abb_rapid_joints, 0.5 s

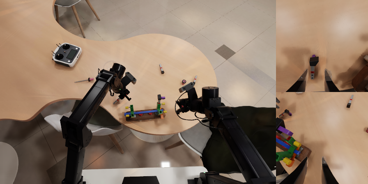R joints 3 80 61 -30 -26 -11, 372 -208 165, 53 48 -70, 48 -85 -21, 22. L joints -25 129 124 -66 4 27, 468 85 96, 21 -18 -96, -78 -63 -5, 27. Camera 48 6 877, 48 -1 -88, -3 -100 -1
T_ROB_R: MoveAbsJ [3.4,79.7,61.2,-29.8,-25.8,-11.4], vmax, fine, tool0;
T_ROB_R: g_MoveTo 22.3;
T_ROB_L: MoveAbsJ [-25.2,129.5,123.8,-65.9,4.5,27.1], vmax, fine, tool0;
T_ROB_L: g_MoveTo 27.1;

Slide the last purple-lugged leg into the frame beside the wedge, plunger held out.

T_ROB_R: MoveAbsJ [4.9,76.9,64.5,-41.4,-18.5,-25.4], vmax, fine, tool0;
T_ROB_R: g_MoveTo 23.4;
T_ROB_L: MoveAbsJ [-24.5,131.4,122.9,-69.3,-1.4,29.1], vmax, fine, tool0;
T_ROB_L: g_MoveTo 28.2;
